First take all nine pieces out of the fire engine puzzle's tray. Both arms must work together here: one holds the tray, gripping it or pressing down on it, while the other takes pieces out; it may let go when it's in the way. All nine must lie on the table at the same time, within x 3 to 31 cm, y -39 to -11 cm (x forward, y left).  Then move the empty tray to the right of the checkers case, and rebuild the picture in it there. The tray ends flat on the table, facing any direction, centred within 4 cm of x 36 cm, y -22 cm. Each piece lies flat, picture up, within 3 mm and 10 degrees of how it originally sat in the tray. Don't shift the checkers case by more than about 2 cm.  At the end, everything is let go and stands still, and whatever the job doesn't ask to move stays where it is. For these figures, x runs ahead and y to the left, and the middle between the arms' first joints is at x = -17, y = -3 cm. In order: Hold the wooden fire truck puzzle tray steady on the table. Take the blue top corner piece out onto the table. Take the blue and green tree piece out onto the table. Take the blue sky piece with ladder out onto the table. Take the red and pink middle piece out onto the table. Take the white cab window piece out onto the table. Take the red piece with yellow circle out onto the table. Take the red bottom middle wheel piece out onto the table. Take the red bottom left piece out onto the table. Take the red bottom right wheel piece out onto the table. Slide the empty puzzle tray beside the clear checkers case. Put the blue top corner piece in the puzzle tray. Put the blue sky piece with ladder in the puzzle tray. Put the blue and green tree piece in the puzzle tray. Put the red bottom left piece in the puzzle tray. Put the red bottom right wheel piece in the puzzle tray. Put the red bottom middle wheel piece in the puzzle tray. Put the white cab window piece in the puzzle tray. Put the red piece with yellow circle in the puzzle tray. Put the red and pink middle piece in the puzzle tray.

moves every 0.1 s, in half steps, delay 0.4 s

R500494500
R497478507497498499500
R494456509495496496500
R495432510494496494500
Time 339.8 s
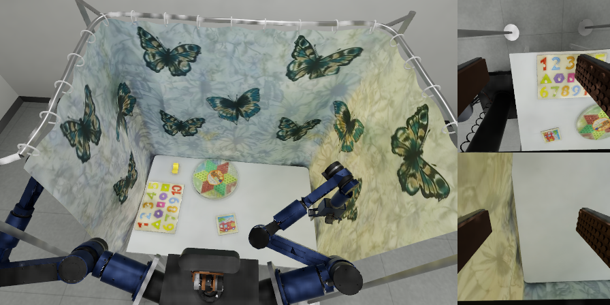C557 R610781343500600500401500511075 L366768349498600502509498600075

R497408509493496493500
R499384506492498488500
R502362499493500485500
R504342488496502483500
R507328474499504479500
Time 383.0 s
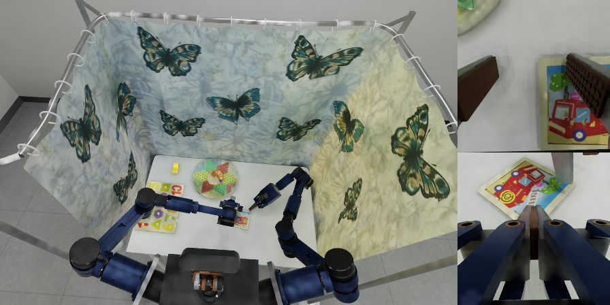C557 R539843380433565465454500589000 L513847386503594535597505478062

R498504497
R500504496
R501504497
R499504498
R500504500
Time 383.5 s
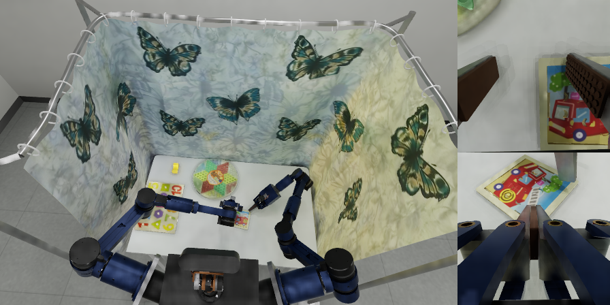C557 R539844380432565465455500589000 L513847386503594535597505478062

R500504500
R500504500
R500504500
R500504500
hold
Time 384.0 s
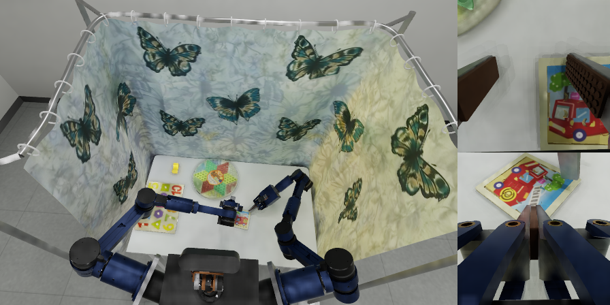C557 R539845379432565465455500589000 L513847386503594535597505478062

hold
hold
hold
hold
R501502502
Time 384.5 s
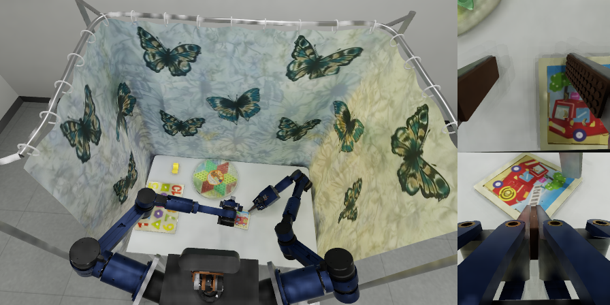C557 R538846379432565465455500589000 L513847386503594535597505478062

R501504502
R503504501
R503504501
R503506501500502500500
R501504502
R500504500
R500504500
R500506500
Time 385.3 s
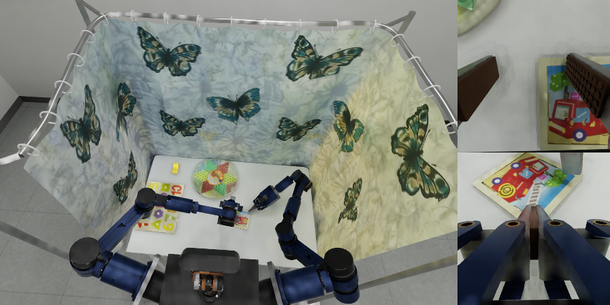C557 R539847379432565465455500589000 L513847386503594535597505478062

R502506499
R503504501
hold
hold
hold
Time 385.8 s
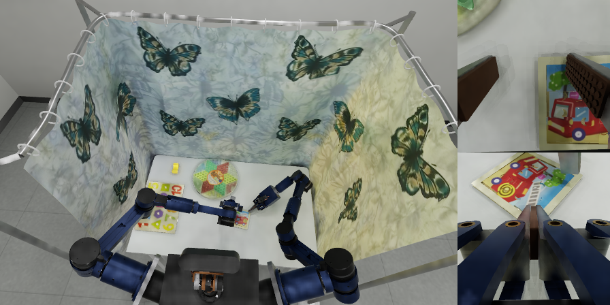C557 R538847379431564466455500589000 L513847386503594535597505478062

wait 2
L501500502500500500495
L503502501500502500495
L503504498500502500495
L502502499500500500495
L500502500500500500495
L500502500500500500495
L500500500500500500495
L500500500500500500495
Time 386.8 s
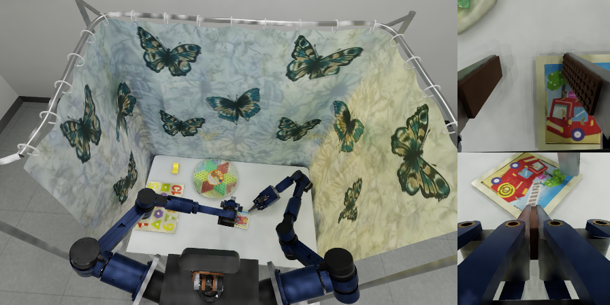C557 R538847379431564466455500590000 L513847386504594534597505477056

hold
hold
hold
L499502503
L499506506
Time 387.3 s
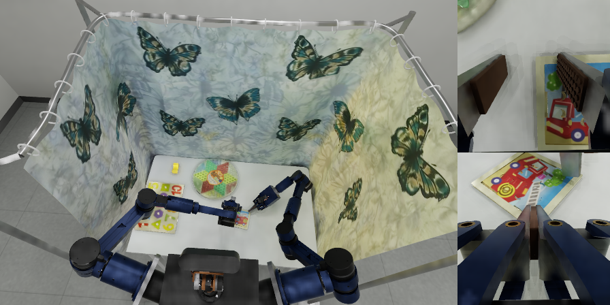C557 R538847379431564466455500590000 L513847386504594534597505477047

L499510503
L500512500
L506508494
L510502489
L510500482
L506500480
L502500484
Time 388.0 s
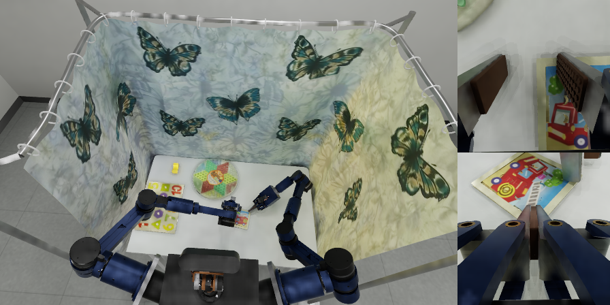C557 R538847379431564466455500590000 L513849386504594535597505477047

L501496494
L502492499
L503494505
L505498511
L506498513
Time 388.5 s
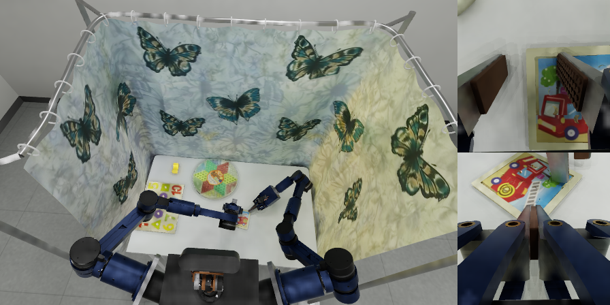C557 R538847379431564466455500590000 L515849383504594535597504477047

L505500511
L504500509
L504500509
L504498507
L503500505
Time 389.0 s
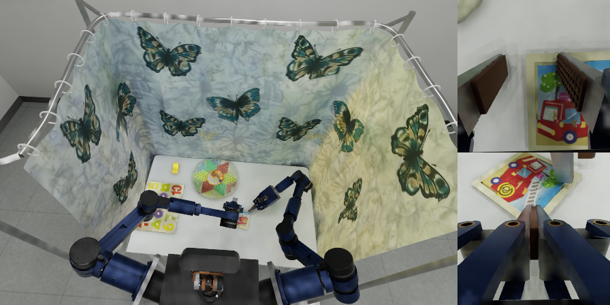C557 R538847379431564466455500590000 L516848385504594535597505477047

L503500505
L502500506
L502500506
L502500506
L503500505
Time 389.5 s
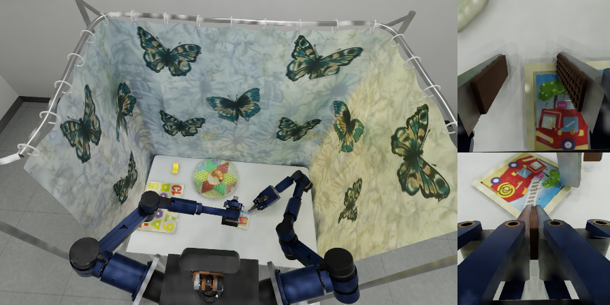C557 R538847379431564466455500590000 L517848387504594535597505477047

L502500503
L502500503
hold
L500500500
L500500496
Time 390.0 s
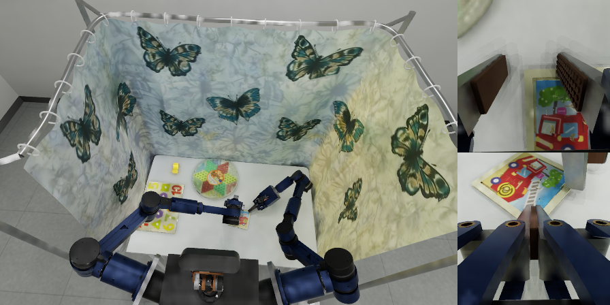C557 R538847379431564466455500590000 L517848388504594535597505477047

L500502496
L500502496
L500502496
L498502497
L498500497
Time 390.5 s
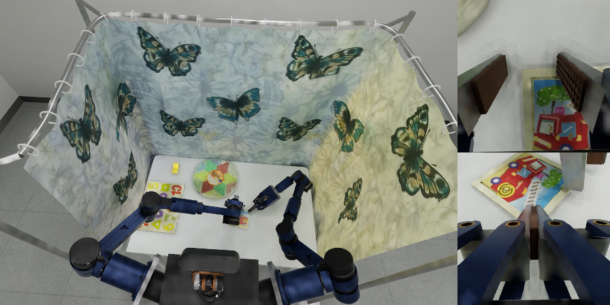C557 R538847379431564466455500590000 L518848388504594534597504477047

hold
hold
hold
hold
L497502499
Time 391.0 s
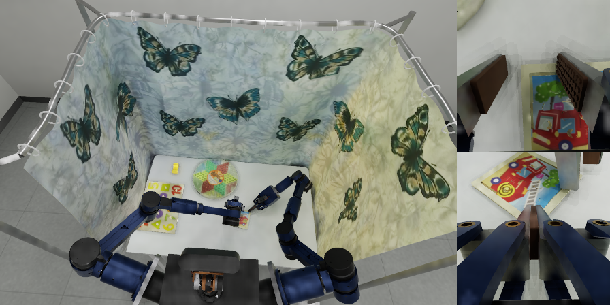C557 R538847379431564466455500590000 L518848387504594534597504477047

L497502499
L497502499
L497504499
L500504500
L500504500
hold
L501502497
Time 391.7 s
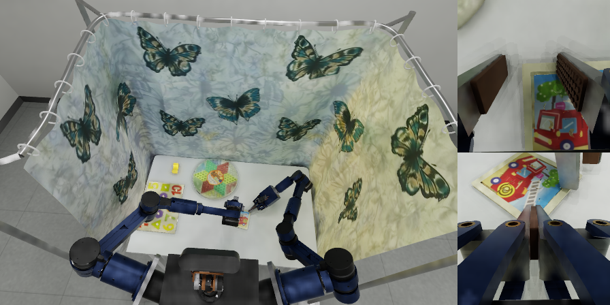C557 R538847379431564466455500590000 L517849387504594534597504477047

L500502496
L500502496
hold
hold
hold
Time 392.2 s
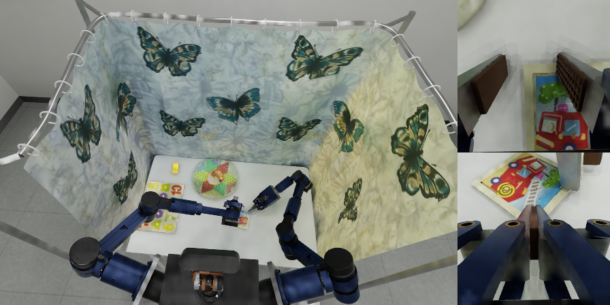C557 R538847379431564466455500590000 L517849387504594535597505477047

hold
L498500497
L498500494
L500502496
hold
L500500500
L501500502
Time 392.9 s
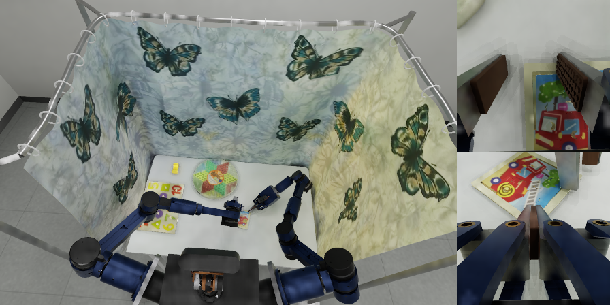C557 R538847379431564466455500590000 L517849386504594535597504477047

L501498502
hold
L500498500
L499496498
L499496498
L500496500
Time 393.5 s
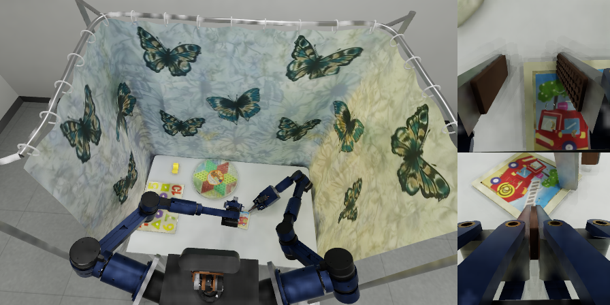C557 R538847380431564466455500590000 L517849386504594535597504477047

L502496499
L502496499500504500500
L502494499500506500500
L502494499500506500500
L503496501500512500500
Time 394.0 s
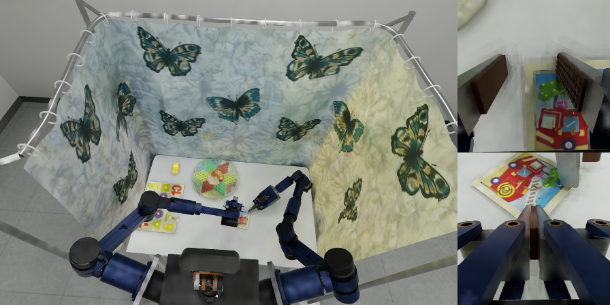C557 R538847380431564466455500590000 L517848386504594535597504477047

L506498501500516500500
L507498500500518500500
L507500500500518500500
L508500502500518500500
L508500502500518500500
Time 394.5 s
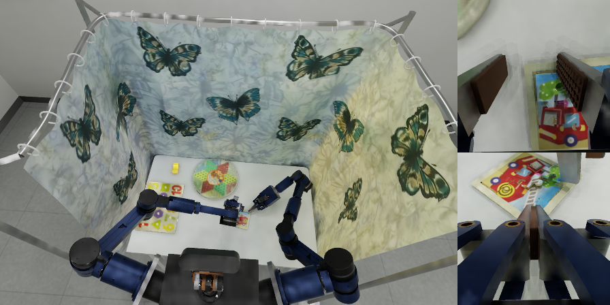C557 R538847380431564466455500590000 L517847387506594535595505470047

L507502500500518500500
L509502499500518500500
L507502500500516500500
L507502500500514500500
L507500503500508500500
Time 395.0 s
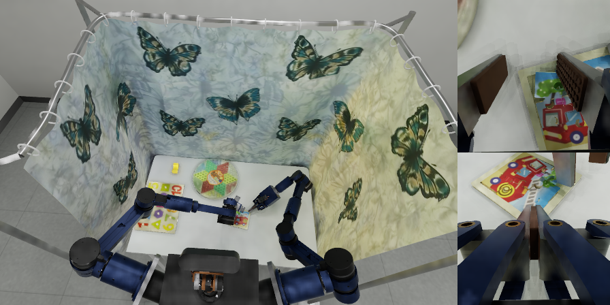C557 R538847380431564466455500590000 L520847387512593533589505454047

L503500505
L499500498500492500492
L496498493500484500492
L496498493500484500494
L497500495500488500500
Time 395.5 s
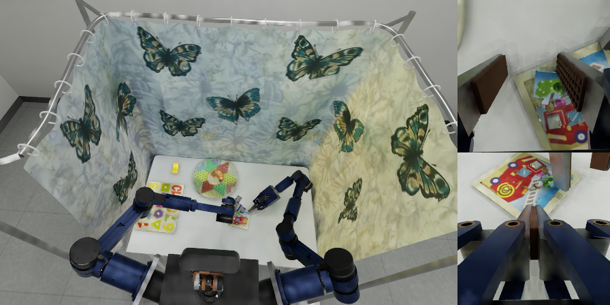C557 R538847380431564466455500590000 L521847387516593532583505444047

L497500495500488500500
L497498495500488500500
L498498494500490500500
L500500496500492500500
L498500497500492500500
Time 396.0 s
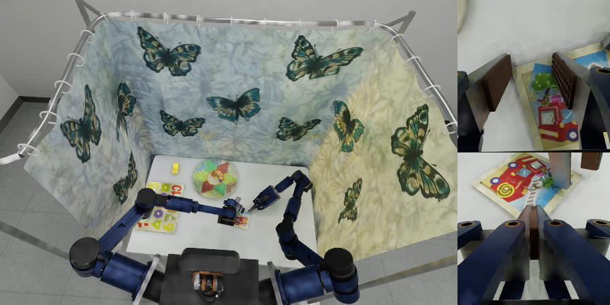C557 R538847380431564466455500590000 L520847385512594533589504455039

L497500495500490500500
hold
L501500497500494500500
L498498497500492500500
L498498497500492500500
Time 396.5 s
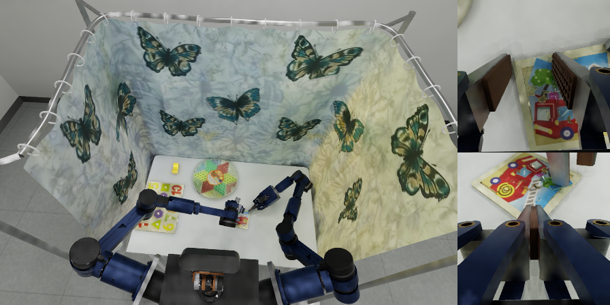C557 R538847380431564466455500590000 L519847384509594534593504464039

L498500497500490500500
L497500495500490500500
L497500495500492500500
L498500497500492500500
hold
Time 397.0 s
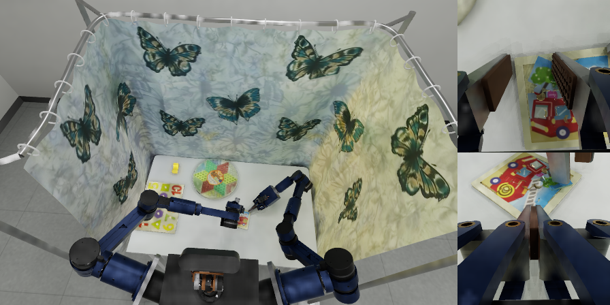C557 R538847380431564466455500590000 L519847384506594535596504471039

hold
hold
hold
L505502504
L510506508
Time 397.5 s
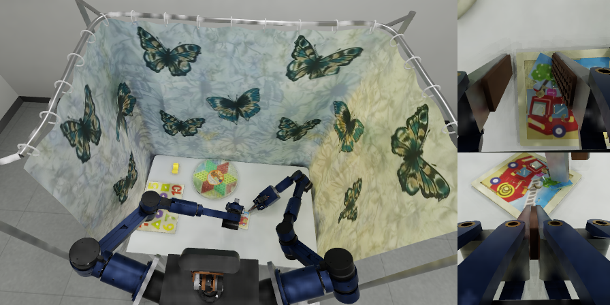C557 R538847380431564466455500590000 L518847383504594535597504477039

L506508506
L502510499
L507506496
L512502492
L512500492
L512500492
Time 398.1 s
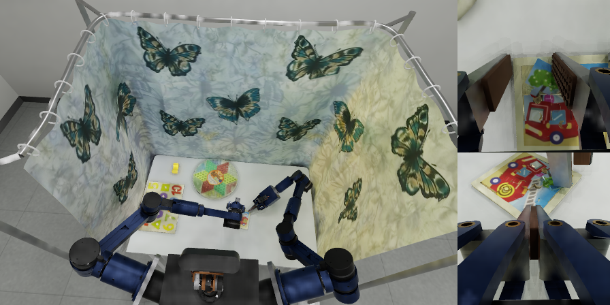C557 R538847380431564466455500590000 L519848384504594535597504478039

L510500493
L510500493
L508500495
L505500497
L503496498
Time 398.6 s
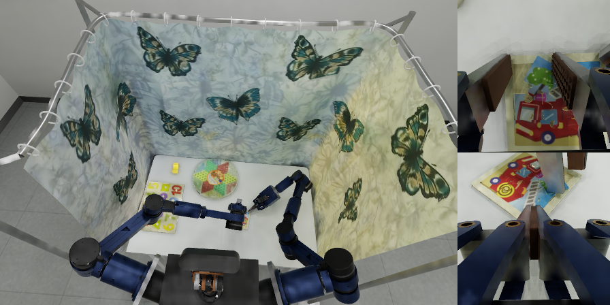C557 R538847380431564466455500590000 L522848383504593535597504478039

L502492499
L502494499
L503496498499500498500
L503498498
L503498498499500498500
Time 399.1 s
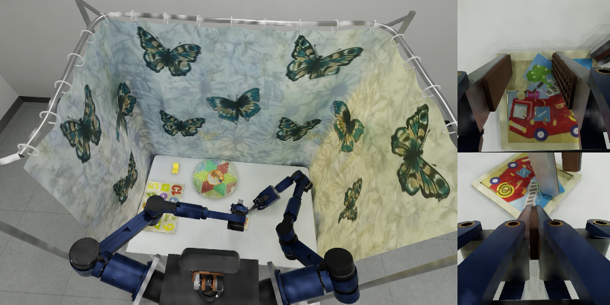C557 R538847380431564466455500590000 L523848382504594535597504478039

L505498497500500496500
L503498498
L502500499
L503498498499500498500
L503498498
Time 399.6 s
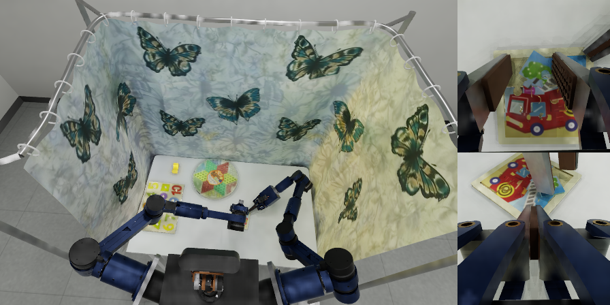C557 R538847380431564466455500590000 L524847381505594534597503477039

L503498498499500498500
L502502499
L500504500
hold
hold
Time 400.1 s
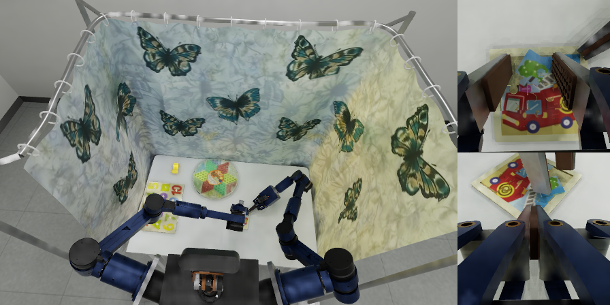C557 R538847380431564466455500590000 L525847380507594534597501477039

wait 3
L501500502500514500500
L503500501500528500500
L499500503502530499500
L499502503500532500500
L499502503500532500500
L500500504500530500500
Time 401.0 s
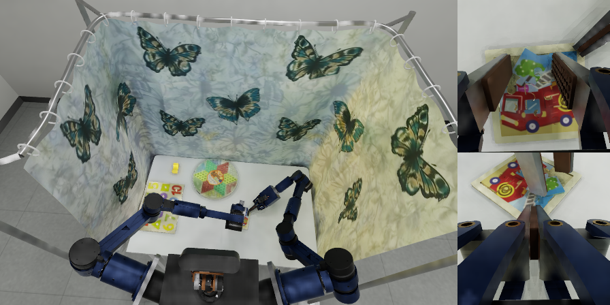C557 R538847380431564466455500590000 L526847380510594533595500470039

L499500503500532500500
L501500502500532500500
L499502503500530500500
L499502503500530500500
L499502503500518500500
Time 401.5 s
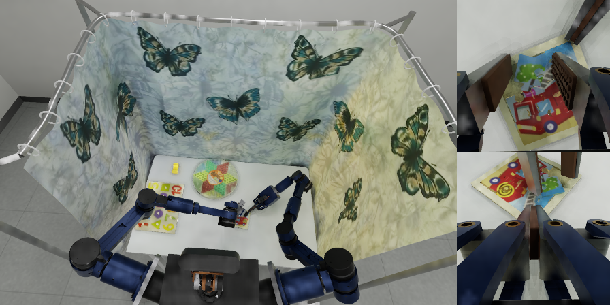C557 R538847380431564466455500590000 L527847380520594529582501442039

hold
hold
hold
L499500498
L498502497
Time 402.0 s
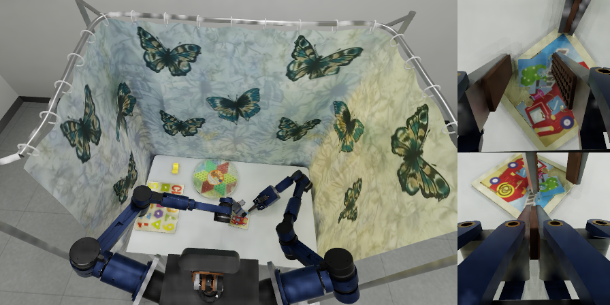C557 R538847380431564466455500590000 L527847380526594524566501425039

hold
L502504499
L500504500
hold
L500500500500500500495
L500500500500500500495
L500500500500500500495
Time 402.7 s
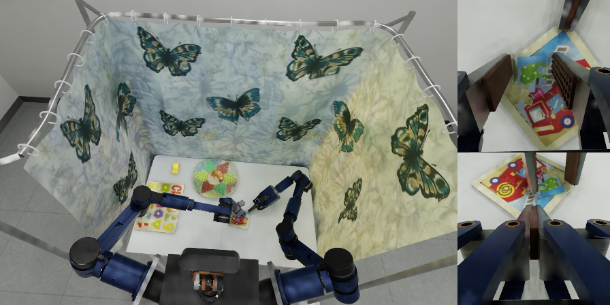C557 R538847380431564466455500590000 L527848380526594523566501425039

L500500500500500500495
L500500500500500500495
L500500500500500500495
L500500500500500500495
L500500500500500500495
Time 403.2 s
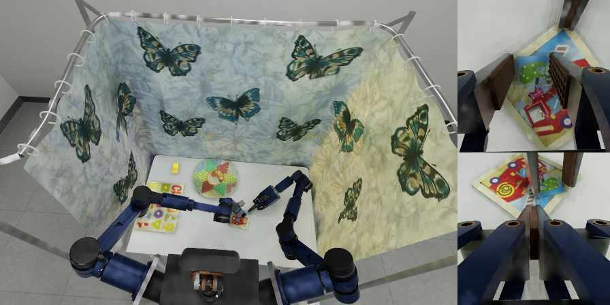C557 R538847380431564466455500590000 L527848380526594523566501425033

hold
hold
hold
hold
L500502500
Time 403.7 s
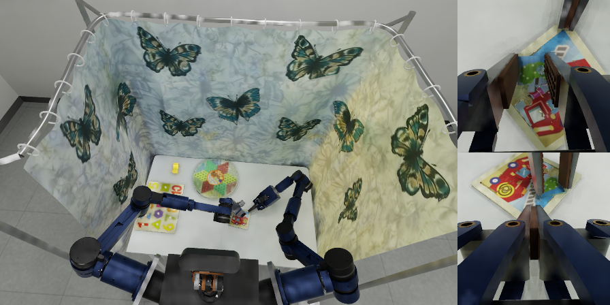C557 R538847380431564466455500590000 L527848380526594523566501425024

L500504500
L500504500
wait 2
L499502498500500500495
L499502498500500500495
L500500500500500500495
L500500500498500501508
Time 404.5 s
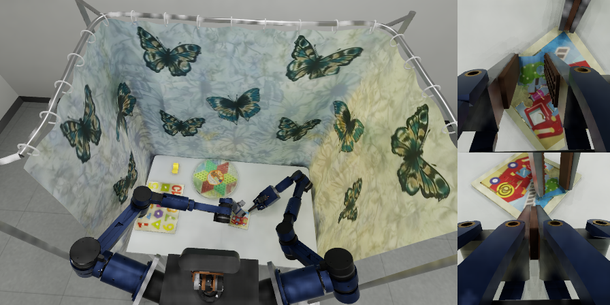C557 R538847380431564466455500590000 L527848380526594524566501425024

hold
hold
hold
hold
hold
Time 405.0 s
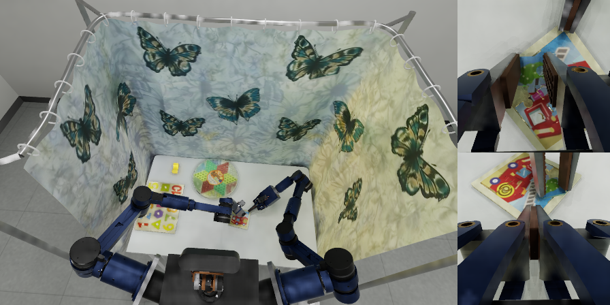C557 R538847380431564466455500590000 L527848380526594523566501425022

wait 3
L499496498
L500492500
L500482500
L500474500
L501470502
L501480502
L500492500
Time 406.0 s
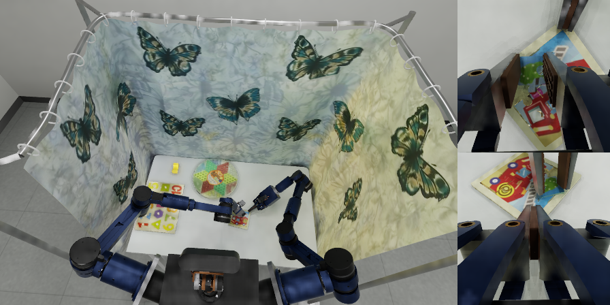C557 R538847380431564466455500590000 L527847380526594523566500425022

hold
hold
hold
hold
L548496474503512493500
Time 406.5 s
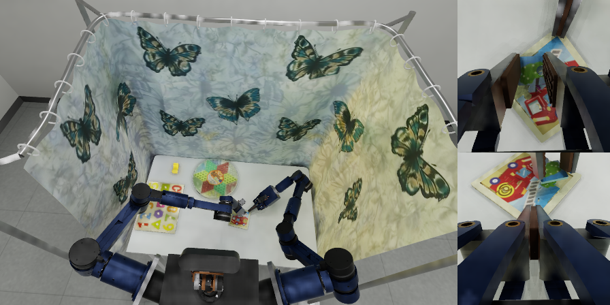C557 R538847380431564466455500590000 L527843380526594523566500425022

L634484416506538484500
L647482396509544485500
L574490441505522492500
L515498486
hold
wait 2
